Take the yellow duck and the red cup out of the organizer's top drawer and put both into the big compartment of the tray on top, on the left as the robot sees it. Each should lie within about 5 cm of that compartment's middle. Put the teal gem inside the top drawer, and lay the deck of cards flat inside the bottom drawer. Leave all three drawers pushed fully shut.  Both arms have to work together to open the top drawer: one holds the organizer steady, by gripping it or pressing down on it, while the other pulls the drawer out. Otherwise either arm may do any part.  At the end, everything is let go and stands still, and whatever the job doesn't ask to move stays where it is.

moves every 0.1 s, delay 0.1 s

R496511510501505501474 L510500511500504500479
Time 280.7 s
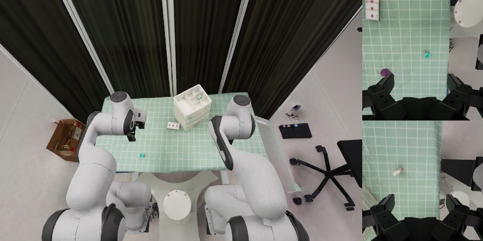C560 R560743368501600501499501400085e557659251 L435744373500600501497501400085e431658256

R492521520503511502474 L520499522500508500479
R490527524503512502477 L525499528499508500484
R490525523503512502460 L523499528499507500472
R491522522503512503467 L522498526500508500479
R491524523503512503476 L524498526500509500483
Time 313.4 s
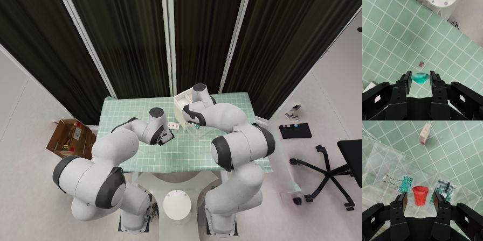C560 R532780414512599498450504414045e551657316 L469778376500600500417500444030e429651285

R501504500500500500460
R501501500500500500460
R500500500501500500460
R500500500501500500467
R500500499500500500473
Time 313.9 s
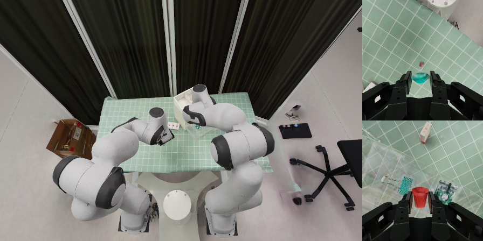C560 R532781414512599498450504414027e551657317 L469778376500600500417500444030e429651285

R500500499500500501473
R500500499500500501473
hold
hold
hold
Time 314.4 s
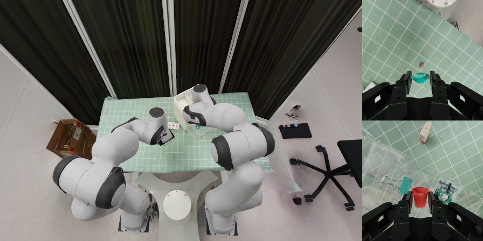C560 R532781414511599498450504414027e551656315 L469778376500600500417500444030e429651285

hold
R499485500
R498470500
R493454504500496499490
R488450508499492499490
R481456516499491500490
R479460521499491500490
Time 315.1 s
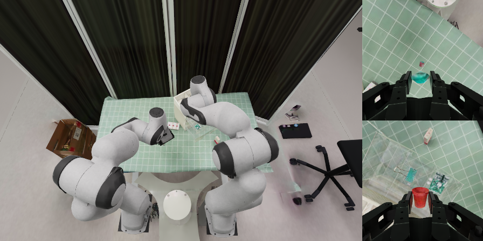C560 R527760417511599500458504409027e551655311 L469778376500600500417500444030e429651285

R478473524499492500490
R478485525499493500490
R479498527499494500490
R480502527500494499490
R479506527500494499490
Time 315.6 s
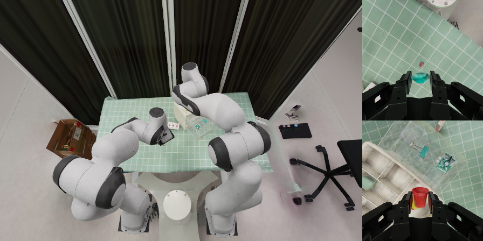C560 R516753428510599501470504405027e548658318 L469778376500600500417500444030e429651285

R479508526500494499490
R490506516499497500490
R492506513499497499490
R491506512500496500490
R490507513
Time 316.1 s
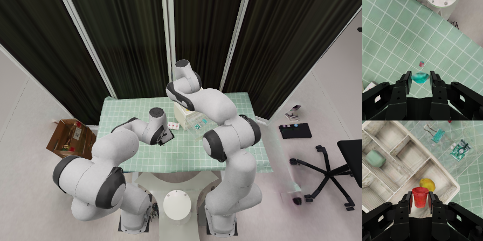C560 R507757437511599502480504402027e544664328 L469778376500600500417500444030e429651285

R494509511500498499490
R497507509
R496504506
R499506503
R502506501
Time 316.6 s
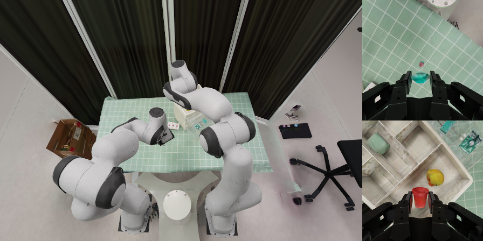C560 R504761441511599501482503402027e542667333 L469778376500600500417500444030e429651285

R502507501
R501508502
R501507502
R501507502
R501505501
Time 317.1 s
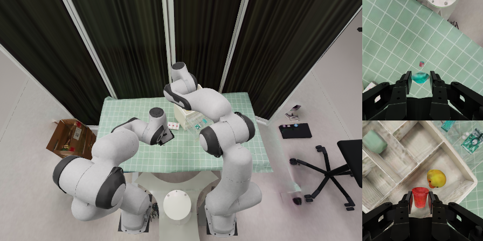C560 R504765441511599501482503402027e542668334 L469778376500600500417500444030e429651285

R501502501500499500514
R501500501500499500508
R501499501501500500508
hold
hold
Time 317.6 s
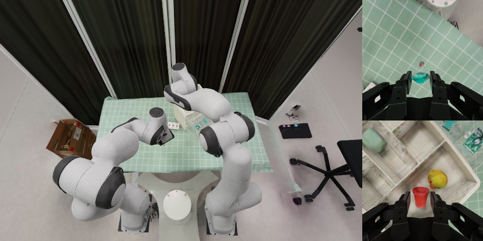C560 R504766441511599502482504402035e542668334 L469778376500600500417500444030e429651285

hold
hold
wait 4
R500486500
R500472500
R508471493500504501500
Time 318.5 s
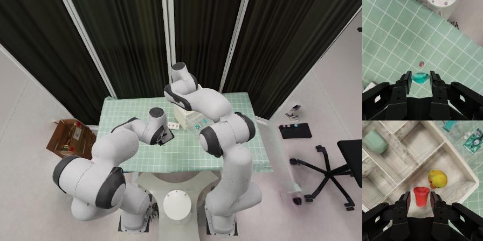C560 R504760441511599503482505402035e543666331 L469778376500600500417500444030e429651285

R514481486500507502500
R523495480501508502500
R524497478502509502500
R524498476502510503500
R525500476502509503500
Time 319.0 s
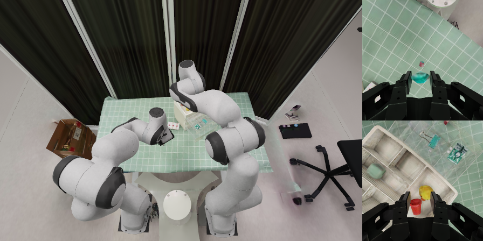C560 R516754432509600503466506406035e548659321 L469778376500600500417500444030e429651285

R526503477502509503500
R526504477501510503500
R525503478501509503500
R525504479502509503500 L511494507
R525506478502510503500 L523488514
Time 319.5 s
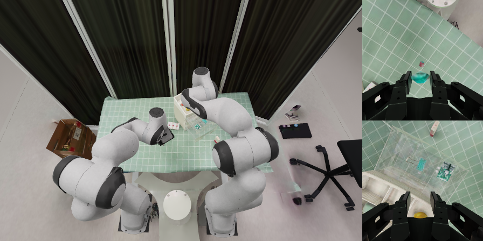C560 R529755422505600503451506413035e552654310 L469778376500600500417500444030e430651285

R522507481501508503500 L530481516
R518507486501506502500 L528479514
R515506488501506502500 L523478512
R519510484501508502500 L525481513
R524511482501509503500 L528484515
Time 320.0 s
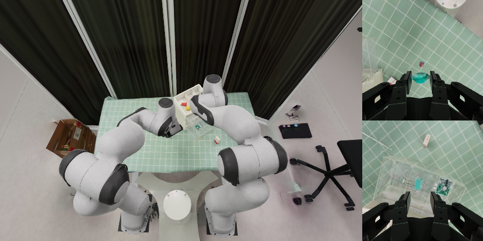C560 R541759413502600504438505422035e555652301 L483767385500600501417500444030e433651291

R527515482502509503500 L530489518
R525517483502510503500 L530491519
R523517484501510503500 L529493518
R519514487501507503500 L530495518
R516510491501506503500 L529497520
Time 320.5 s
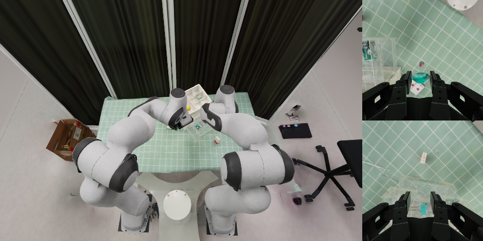C560 R555768405498600506425503434035e557651295 L497762395500600501417500444030e440652301

R513509492501505502500 L530502521
R512508492500505502500 L530504522
R511507493501504501500 L529504521
R508505494501503501500 L528506520
R506504496501502501500 L528508520
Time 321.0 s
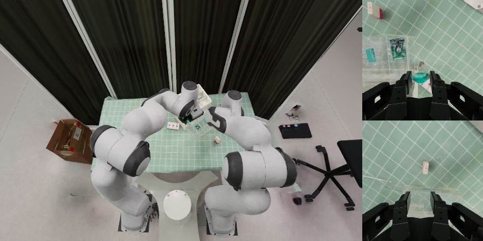C560 R561771401497600507420501440035e558651294 L510763405500600501417500444030e447656313

R505503496500502501500 L528510520
R506502497500502501500 L527512520
R505502497500502501500 L526514520
R505502497501502501500 L521515516
R505502496501502501500 L516515512
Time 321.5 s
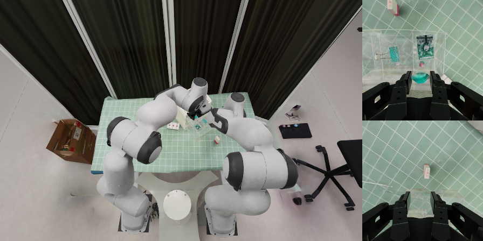C560 R564773400496600507418501443035e559651294 L523769416500600500417500444030e456663326

R503501497 L510513506
L508514505
L505515502
L502514501
L501511500
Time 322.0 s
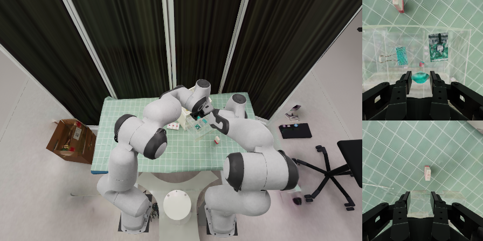C560 R565773399496600507417500444035e559651293 L527777419500600500417500444030e460667331

L501508500
L501508501
L501509501
L501509500
L501508500
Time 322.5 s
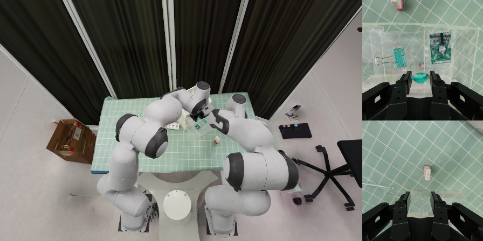C560 R565773399495600507417500444035e559651293 L527781419500600500417500444030e460669333

L501504500500500500514
L501502500500500500508
L501501500500500500508
hold
hold
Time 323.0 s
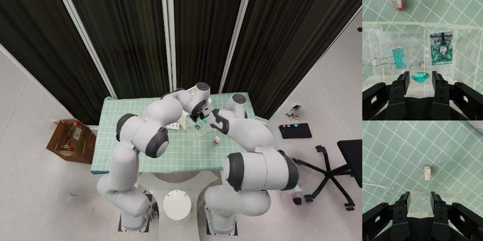C560 R565773399495600507417500444035e559651293 L527782419500600500417500444037e460669333

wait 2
L501494498
L502487497
L503476494499497500500
L504470492499494500500
L500474492499488500506
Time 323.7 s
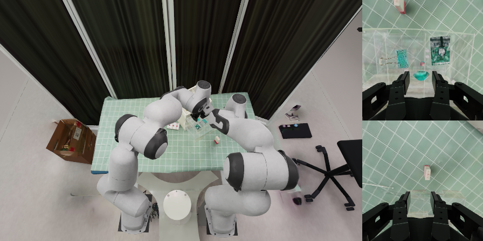C560 R565773399495600507417500444035e559651293 L529774417500600500419500441037e459667330

L496481492499483500506
L492486493498481500508
L491485493498481500500
L490484492498481500508
L489485492499481500500
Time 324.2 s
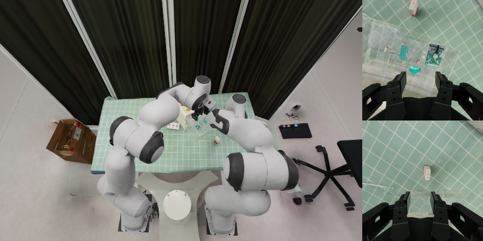C560 R565773399495600507417500444035e559651293 L526766414501600498442498419048e457663326

L487488492499482500507
L486488492498482500500
R496503502500500500491 L485489492498481500507
R492506504500500500491 L485489493498481500500
R483513509500501500478 L485491493498481500506
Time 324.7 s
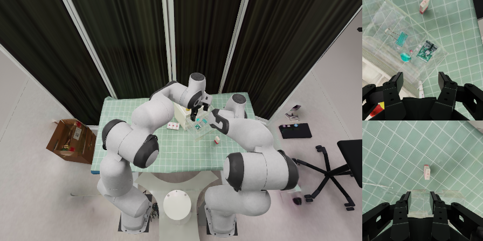C560 R564774399495600507417500444029e559651294 L519759411502600496474496404058e452659320

R478518514500501500485 L484492493498481500500
R475507514500500500487 L483493494498481501507
R477493510 L482494493498481501500
R484487509 L482497495498482501507
R490493510500500501500 L481499495498482500500
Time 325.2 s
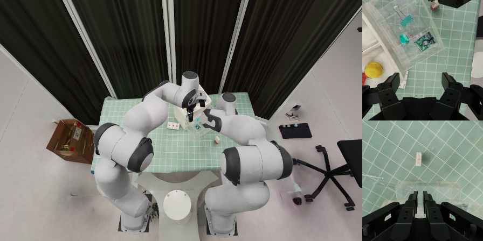C560 R553776405495600508417500444010e557652300 L511755408503600493510493401068e448656315

R490502518503500502500 L481502497498481500500
R486503525506500503500 L482503497499481501500
R481502529507500504500 L484507499498481501500
R482502529507500505500 L485509499498482501500
R486502525506500504500 L485511502498482501500
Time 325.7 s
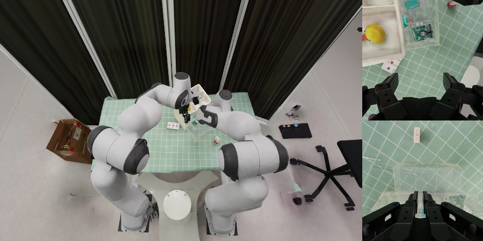C560 R545775415490598516417500444010e556653305 L501758407504599491545490411072e445655313

R489502518505500503500 L486512502498481501500
R490501514504500503500 L489513502498481501500
R491501515504500503500 L490515503498482501500
R492502513503500502500 L491516504498481501500
R493502512502500501500 L491515504498481501500
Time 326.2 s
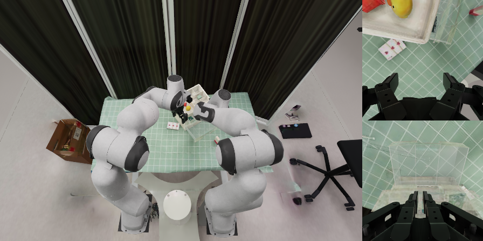C560 R539775424484596524417500445010e555655311 L495764408506599489573488433072e444655314

R494501508 L491515505498482502500
R495500507 L492515504498482502500
R496501507 L493516505498481502500
R496501507 L492516505497481502500
R496501507 L492516505497482502500
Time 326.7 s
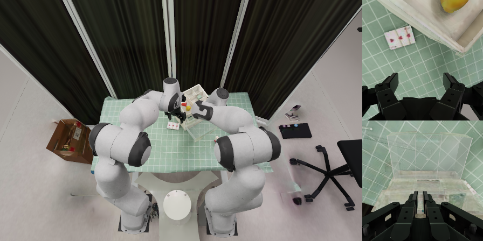C560 R537776428483595526417500444010e554656314 L489774410507599486594489467072e446657319

R496501506 L493516505498482501500
R497501504 L494516505498481502500
R499501502 L493516504497481502500
L493516505497482502500
L494515506498482502500
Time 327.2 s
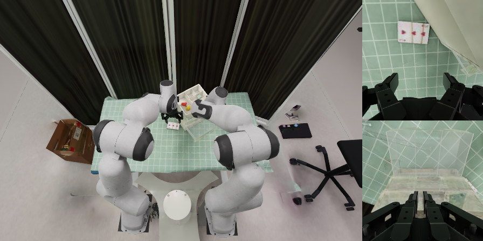C560 R536776429483595526417500445010e554656315 L485781412508598484600492499072e447659324

L494514506498483502500
L494513505498484502500
L494512505498486502500
L495510504498488502500
L498506502498492501500
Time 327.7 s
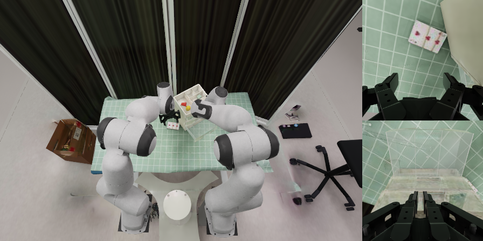C560 R536776430483595525417500445010e554656316 L482789414509598483596496528072e449662328

L498505502499494501500
L497504501499493501500
L496506502499493501500
L497506502499494500500
L496505502499493501500
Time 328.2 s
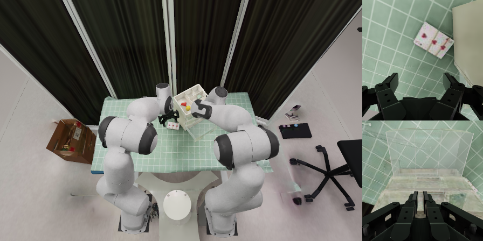C560 R536776430483595525417500445010e554656316 L480792415509598482591499542072e449663330

L495503501499493501500
L497501501499496501500
hold
hold
hold
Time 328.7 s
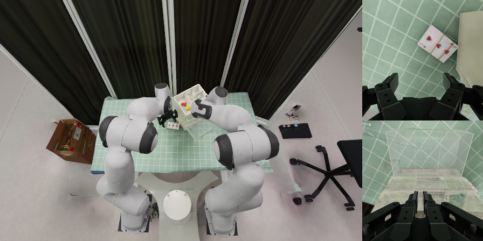C560 R536776430483595525417500445010e554656316 L478793415509598481588501547072e450664331

hold
L502506503500492499500
L503511506501484499500
L502515508501482499500
L502514507500482499500
L503512508500482498500
L503513509500482498500
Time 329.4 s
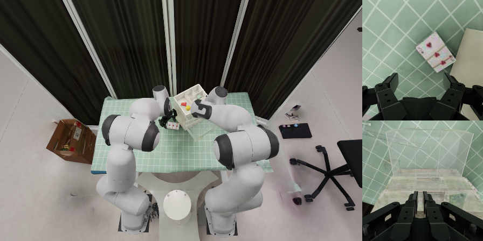C560 R536776430483595525417500445010e554656316 L480798418516598485570499571072e451666334

L503513508500482498500
L503513508499482498500
L503512509499482497500
L503512509499482497500
L503513509499482497500
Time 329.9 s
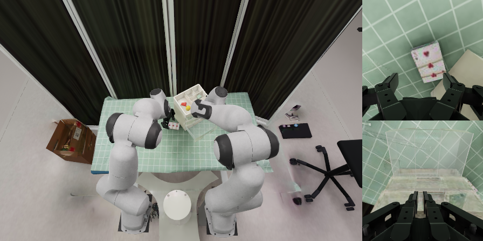C560 R536776430483595525417500445010e554656316 L481805423524597491542498591072e453670338

L504513508498483497500
L503513507498484497500
L502512506498486498500
L501507503499492499500
L501505502
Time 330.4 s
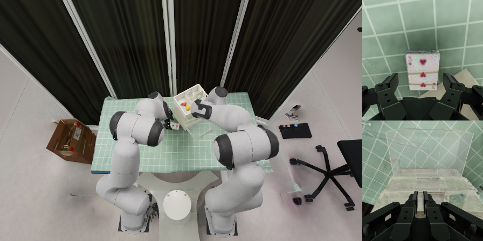C560 R536776430483595525417500445010e554656316 L482812426530595495514501599072e454674342

L500506501
L500508501
L500508501
L500507501
L499507501
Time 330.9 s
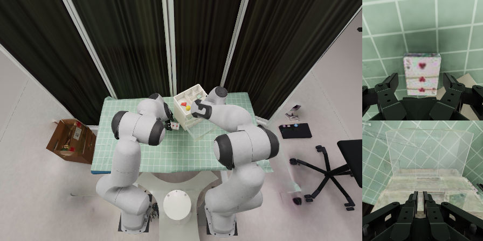C560 R536776430483595525417500445010e554656316 L482815426530595495513501599072e455676344

L500505501
L501502501500500499460
L500499501500500499460
L499500500500500500460
L499500500500500500460
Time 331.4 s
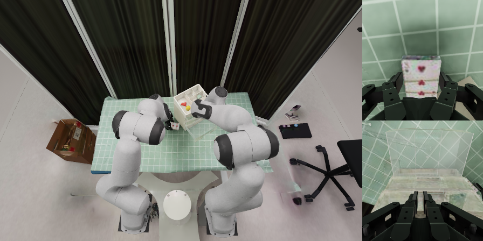C560 R536776430483595525417500445010e554656316 L482817426531595495513501599055e455676345

L500500500500501500460
L500500500500500500460
L500500500500500500460
hold
R506493489501500501507 L493488496
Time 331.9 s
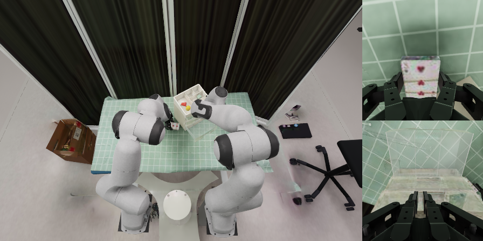C560 R536776430483595525417500445010e554656314 L482817426531595495513501599055e454675344

R513485479501500501507 L485476491
R522488472502500501525 L487474487503507500490
R524498474502500501520 L495482487506515501490
R524510477503500502538 L504494488507517502490
R525510479503500502530 L505494489507517502490
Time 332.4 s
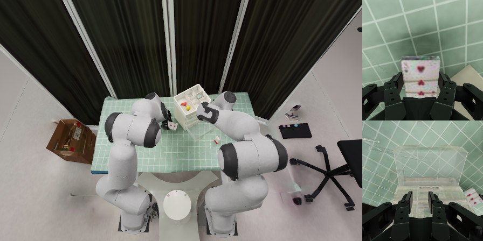C560 R545773419482594528417500445032e556653304 L479808422529596496528495596055e451669338

R525507478503500502540 L503490488507517501490
R525507479503499502534 L502489488507517501490
R524510480503499502533 L504491487506518502490
R525510480503500502524 L505492488506518503490
R526509480503500502516 L505491489506517502490
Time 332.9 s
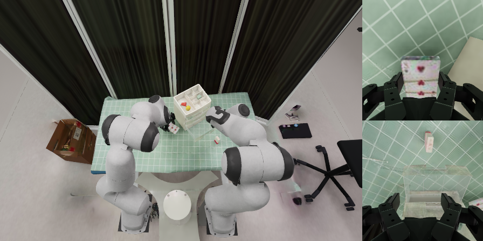C560 R561778408478592533417500445077e559652298 L482804416524597499562486577055e450665332

R525507480503500502507 L504491489506517502490
R526507480503500502500 L504491488506518502490
R526506480503500502500 L506491489506518502490
R526500480503500502500 L506492488506517502490
R526495480503499502500 L506493489505517503490
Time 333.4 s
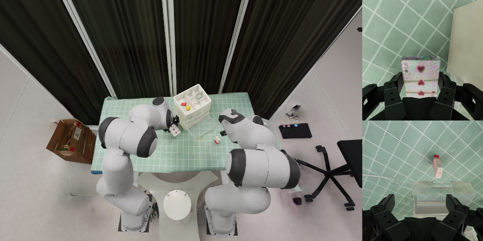C560 R574781398476590537416500445085e561651294 L485800411521598502582482553055e450662327

R520485484503499502500 L505493490504515503490
R514482488 L505494493503512502490
R508481493501500501500 L502495495503509501490
R506486495 L502496495503507501490
R505494496 L501497497501504501490
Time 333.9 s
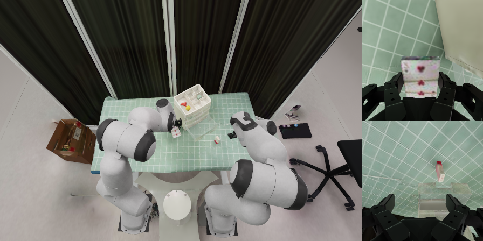C560 R583773392473588540417500445085e562651282 L488798407517598504594482530055e449660323

R505496496501500501500 L503496495502507501490
R504496496 L504495494503511502490
R505493496 L505494493503511502490
R503495498 L503497495501506501490
R502499499 L501497497501505501490
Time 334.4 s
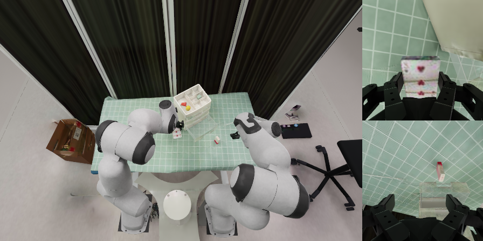C560 R585771390472587541417500445085e562651279 L490796405515599505598484515055e449659321

R502500498 L502497496502508501490
R503500498 L504496495502509501490
R503499498 L505495494502509501490
R502499499 L502497496501505501490
L500498498
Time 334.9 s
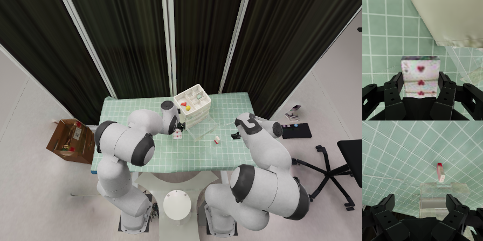C560 R586771390473587541417500445085e562651278 L492795403514599506599486501055e448658320

hold
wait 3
L504497496502508502490
L508494493504516503490
L512493491504518503490
L510494492504518503490
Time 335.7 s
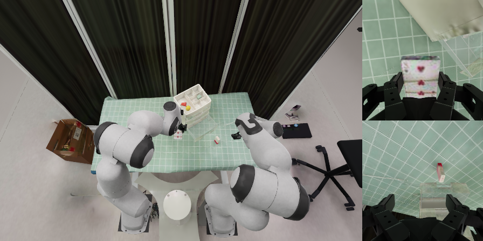C560 R587771389472587541417500445085e562651278 L494793402512599507598490485055e448657318

L509495494504518504490
L511495494504518504490
L513495494503517504490
L512496494503517504490
L513495496503518504490
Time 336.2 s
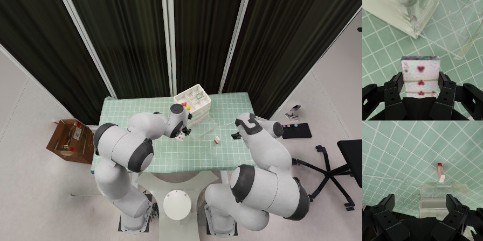C560 R587771389472587541417500445085e562651278 L500791398507599510588499452055e449656315

L513495496503518504490
L513496497502518505490
L513496498502518505490
L514497499502518505490
L515499499502518505490
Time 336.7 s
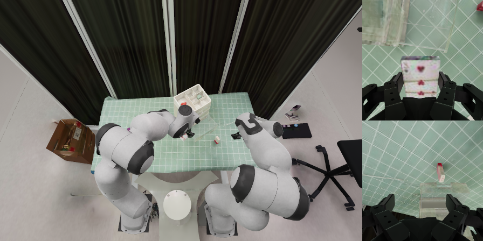C560 R587771389472587541417500445085e562651278 L507788397503599513565508425055e450656314

L515500499502518505490
L515499501502518505490
L514498502501518505490
L515499502501518505490
L516500502501517505490
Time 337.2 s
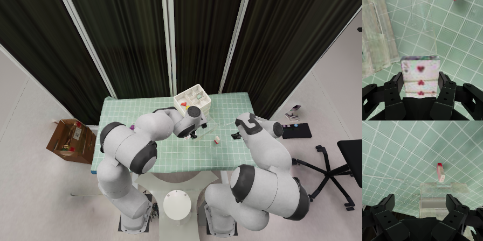C560 R587771389472587541417500445085e562651278 L515787397498599516531516406055e453658316

L515501502501517505490
L515500504501518506490
L515500505501518506490
L515501505500518506490
L515502505500518506490
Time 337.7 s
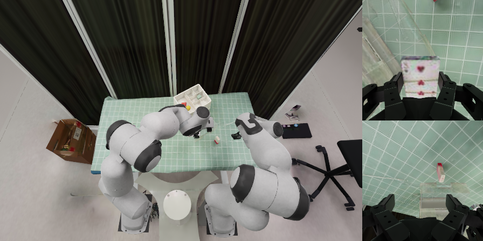C560 R587771389472587541417500445085e562651278 L522787398494598519499519402055e456660319

L514502507500518506490
L514501507500518506490
L514502507500517506490
L513502508500517506490
L513503509500518506490
